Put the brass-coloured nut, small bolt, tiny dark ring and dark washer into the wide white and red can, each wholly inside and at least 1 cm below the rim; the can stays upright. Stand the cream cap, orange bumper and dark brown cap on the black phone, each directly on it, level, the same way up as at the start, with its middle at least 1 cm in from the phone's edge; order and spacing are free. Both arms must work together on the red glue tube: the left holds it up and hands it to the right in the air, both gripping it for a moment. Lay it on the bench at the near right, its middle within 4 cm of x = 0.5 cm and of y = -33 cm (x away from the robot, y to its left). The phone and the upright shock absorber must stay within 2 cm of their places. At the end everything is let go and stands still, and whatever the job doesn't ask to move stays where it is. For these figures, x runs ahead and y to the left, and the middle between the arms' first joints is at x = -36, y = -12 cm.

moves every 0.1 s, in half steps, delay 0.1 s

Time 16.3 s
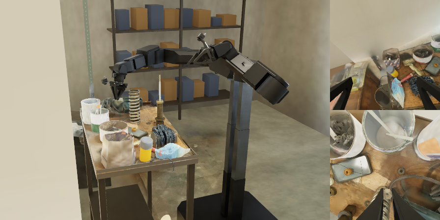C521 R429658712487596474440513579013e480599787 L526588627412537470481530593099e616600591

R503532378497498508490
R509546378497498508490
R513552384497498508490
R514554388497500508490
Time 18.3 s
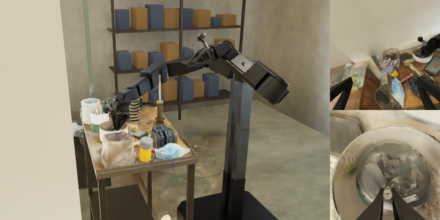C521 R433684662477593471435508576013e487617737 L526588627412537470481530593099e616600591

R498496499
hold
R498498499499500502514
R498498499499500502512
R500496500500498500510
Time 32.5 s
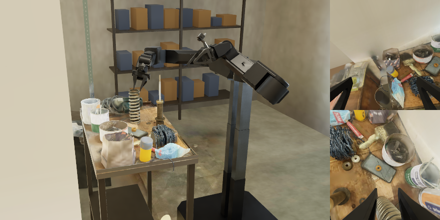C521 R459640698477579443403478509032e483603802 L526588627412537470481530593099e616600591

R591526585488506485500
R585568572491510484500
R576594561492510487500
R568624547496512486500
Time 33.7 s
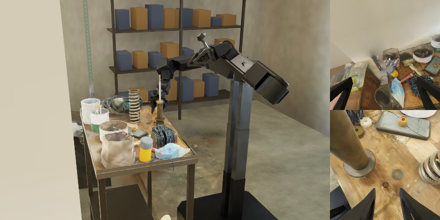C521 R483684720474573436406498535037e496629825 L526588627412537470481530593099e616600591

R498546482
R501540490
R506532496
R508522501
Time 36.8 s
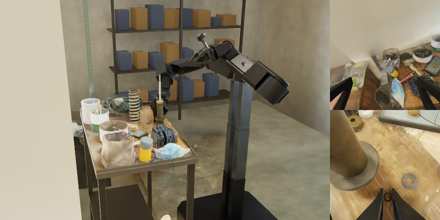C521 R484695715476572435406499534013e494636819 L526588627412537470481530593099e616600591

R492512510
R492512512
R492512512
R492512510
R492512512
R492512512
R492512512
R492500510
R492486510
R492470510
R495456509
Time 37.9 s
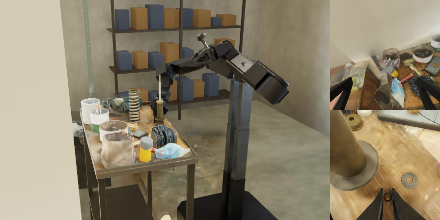C521 R484695715476573437406499535013e494636819 L526588627412537470481530593099e616600591

R491432514497500501490
R490416516
R473380505499496502490
R469358491501494498490
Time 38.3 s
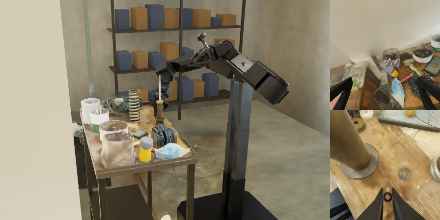C521 R485687719481577440406503534013e494630822 L526588627412537470481530593099e616600591

R447338464496494505490
R446346455499492502490
R435366437503492503490
R423378424504496506490
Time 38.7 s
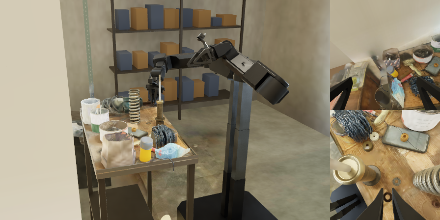C521 R479662714488581442404506528013e490618819 L526588627412537470481530593099e616600591

R419416412506498508490
R417446405506498513490
R414490400511498517490
R409516398514498522490
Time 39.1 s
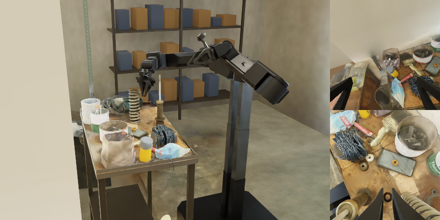C521 R466649696486583446403499523013e482611800 L526588627412537470481530593099e616600591

R409542402518496521490
R408550406519496524490
R401548414520496528490
R401548419520494528490
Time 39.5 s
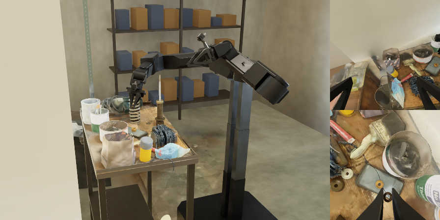C521 R452660675477586455403481514013e479610773 L526588627412537470481530593099e616600591

R405546433519498526490
R409546445519500524490
R425542465514500520490
R440542479510504514490
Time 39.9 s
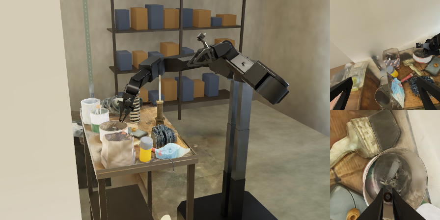C521 R438673660465586463407464502013e483610748 L526588627412537470481530593099e616600591

R461538495506504506490
R471542509505506504490
R487532506
R495522502
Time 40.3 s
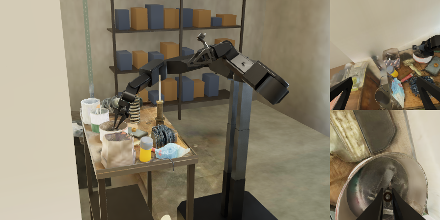C521 R432679658461586467409459501013e487612737 L526588627412537470481530593099e616600591

R498508499
hold
hold
hold
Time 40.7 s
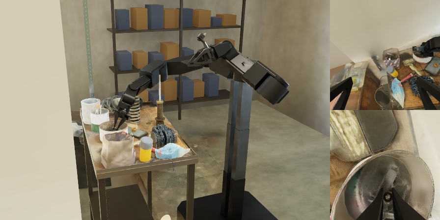C521 R432682658460586467409459501013e488614736 L526588627412537470481530593099e616600591

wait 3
R498498499500500500514
R498498499500500500512
R500496500500500500509
R500494500
R500482500
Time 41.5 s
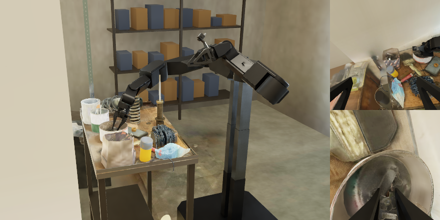C521 R431682658460586467409459502023e488614736 L526588627412537470481530593099e616600591

R497470501
R502452501
R501434504496500501500
R499424521492502499500
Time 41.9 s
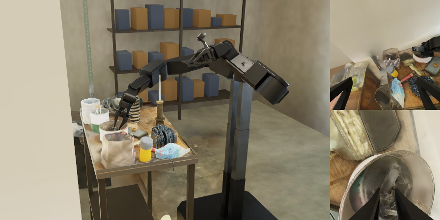C521 R433680658461587469409459500023e487612738 L526588627412537470481530593099e616600591

R508426532491502497500
R526422552486500493500
R542414561482500490500
R552406575481498489500
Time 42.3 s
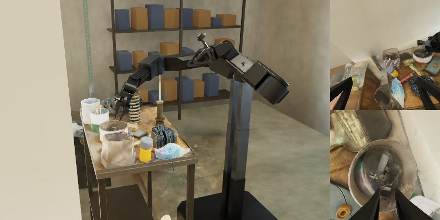C521 R436669667464587466407464507023e482608753 L526588627412537470481530593099e616600591

R559404578481498489500
R571408582481498489505
R574412585480500491505
R579418589480498491511
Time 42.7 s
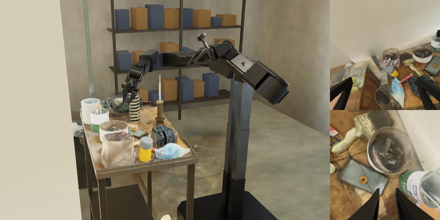C521 R446654684471585457404475515026e479605780 L526588627412537470481530593099e616600591

R583420591482498491509
R589428591483500494513
R594434588484500497510e539502618
R598460583488498498512e543512606
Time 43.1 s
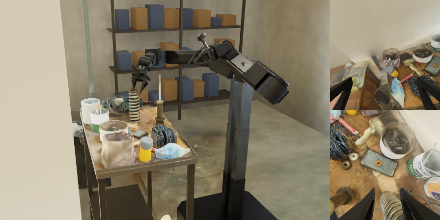C521 R460642703475582448404484521041e484604805 L526588627412537470481530593099e616600591

R597488574488498498508
R586542562492500493500
R571568552492502493500
R546600539494506492500
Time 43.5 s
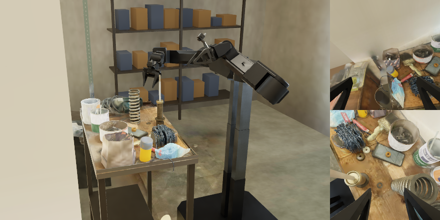C521 R475642716474577441404487525051e491608822 L526588627412537470481530593099e616600591

R531624532495508490500
R517640523496508488500
R507640517496508488500
R490626509498510489500
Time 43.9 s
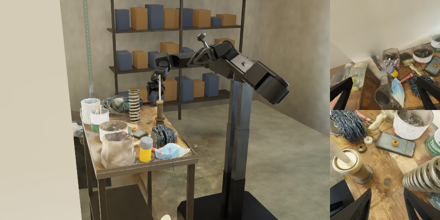C521 R479665719475573437405493530051e495619826 L526588627412537470481530593099e616600591

R480618503500512489500
R479592486498506493500
R486574474
R482550473
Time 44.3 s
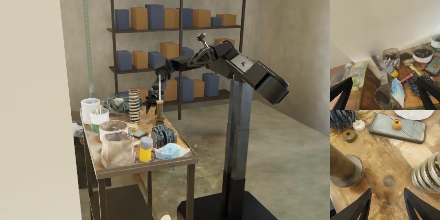C521 R476685718476573436406499535051e495629823 L526588627412537470481530593099e616600591

R485540476
R492528487
R496522494
R498512499
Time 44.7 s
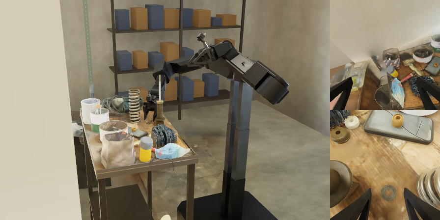C521 R474691714476573437406499535051e492633818 L526588627412537470481530593099e616600591

R500508500
R502506501
R502506501
R502504501
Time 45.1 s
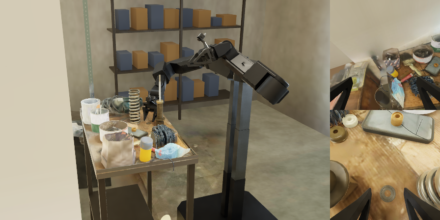C521 R474692714476574437406499535051e492633817 L526588627412537470481530593099e616600591

hold
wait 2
R501508498
R499516497
R500520500
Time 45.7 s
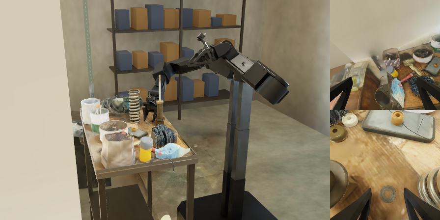C521 R474693713476573437406499535051e492634817 L526588627412537470481530593098e616600591

R499516502
R499512502
R501512503
R503512503503502499485
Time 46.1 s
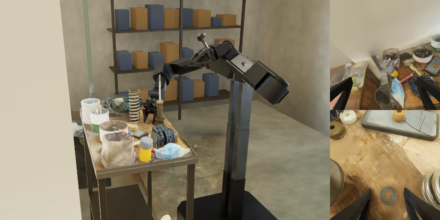C521 R474695713476573436406499535051e492635816 L526588627412537470481530593098e616600591

R505512504503502499485
R502512505503502499485
R499510508503502499494
R497510509503502499492
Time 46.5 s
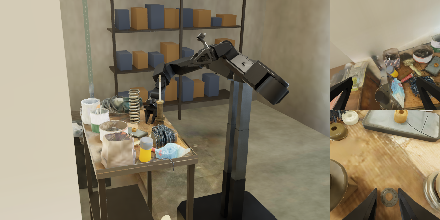C521 R474695712476573436406499535033e492636816 L526588627412537470481530593098e616600591

R497510509503502499495
R495508509503502499493
R494508511503504499494
R495508509503504499491
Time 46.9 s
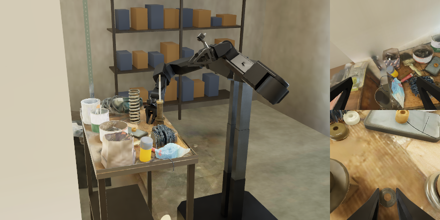C521 R475695712476573436406499534026e492636816 L526588627412537470481530593098e616600591

R495506507503502499491
R495506507503502499491
R495506509
R495506509
R495506507
R495506507
R495506507
R495506509
R495506509
R495490507
R495476507
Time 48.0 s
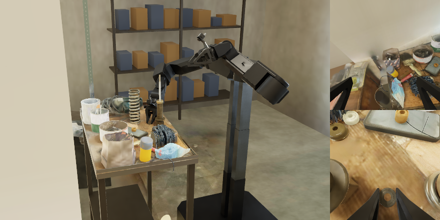C521 R475695712476573436406499534025e492636816 L526588627412537470481530593098e616600591

R500460513
R502448518
R504406518497498501490
R507368511
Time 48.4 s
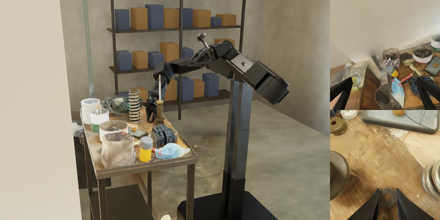C521 R476694717478577440407502536025e493633819 L526588627412537470481530593098e616600591

R498330493494496506490
R502326484497496503490
R493328466497494503490
R487334457497492503490
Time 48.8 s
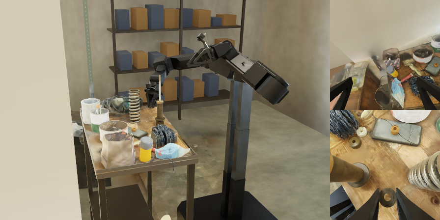C521 R477672718481580443407504538025e493623822 L526588627412537470481530593098e616600591

R469358438499492504490
R451384430503494503490
R425430418508498503490
R410456411511500506490
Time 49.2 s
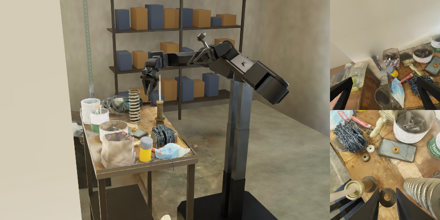C521 R472648707486584447406505533025e486611810 L526588627412537470481530593098e616600591

R403494409516504508490
R398516409519506511490
R403538415521508512490
R400544418522510516490
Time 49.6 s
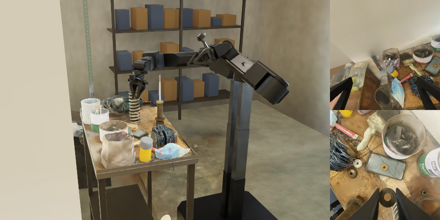C521 R455651689483589458406497533025e480608786 L526588627412537470481530593098e616600591

R408550425522510516490
R411550426521512518490
R420552438519510517490
R430558446516510514490
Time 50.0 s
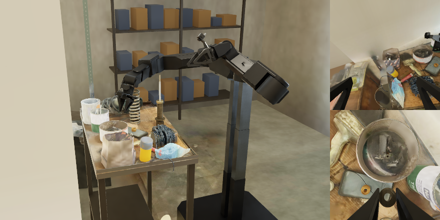C521 R439665674471592475408481535025e480609759 L526588627412537470481530593098e616600591

R445556468512510508490
R462558482511510506490
R475542493505506504490
R482528496501504503490
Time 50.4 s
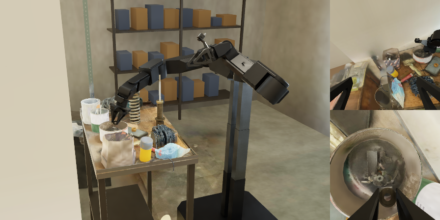C521 R431676666465592484411472537025e486612740 L526588627412537470481530593098e616600591

R491516497
R499514496
R505506493
R505498493
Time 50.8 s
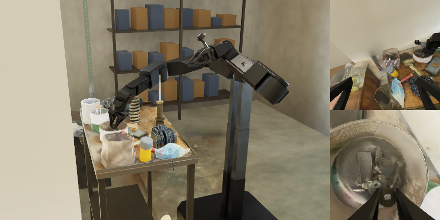C521 R428682667463592486413471539025e488615736 L526588627412537470481530593098e616600591

R503492491
R503492491
R503490491
R503490491
R503492491
R503490492
R500492494
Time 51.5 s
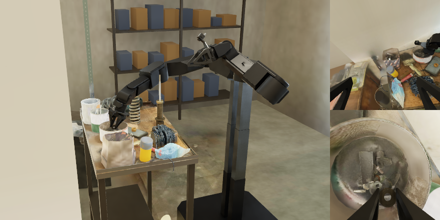C521 R428683667463592486412471539025e488615736 L526588627412537470481530593098e616600591

R499494497
R499496497
R501496498
R498496499
R497496501
R497496501
R497496501
R497496501
R497496501
R497496501
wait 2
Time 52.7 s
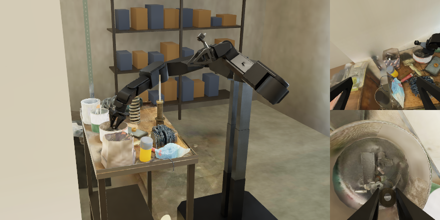C521 R428682666463592485412471538025e488615735 L526588627412537470481530593098e616600591

hold
hold
hold
R501500498500500500514
R501500498500500500512
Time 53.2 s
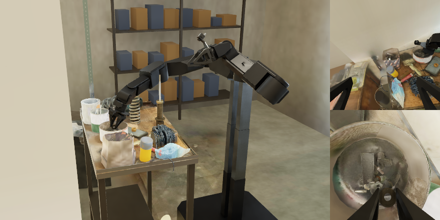C521 R428682666463592485412471538026e488615735 L526588627412537470481530593098e616600591

R499498502500500500508
hold
R501484498
R500472500 Le509486503
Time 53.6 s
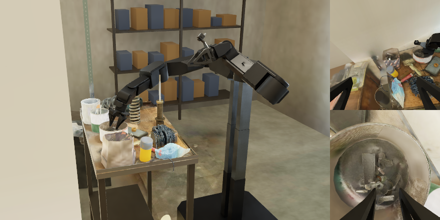C521 R429682666463592485412471538036e488614736 L526588627412537470481530593098e616600591

R501456503 L489508502501506496500e508484503
R504448508496498499500 L480516502501510490500
R513444517489494494500 L459534507504516482500
R524442523486490493500 L442554514505522474500
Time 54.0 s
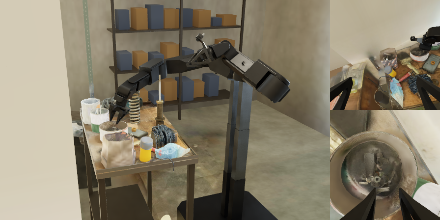C521 R430673666464592484412471537036e486610741 L523590629412540476488531594098e616598592

R542436536481484489500 L431580533505524468500
R559428542473478486500 L428594549502524469500
R569422552469474485500 L435606564498524470500
R574424560467472484500 L445610566497518473500e401494503
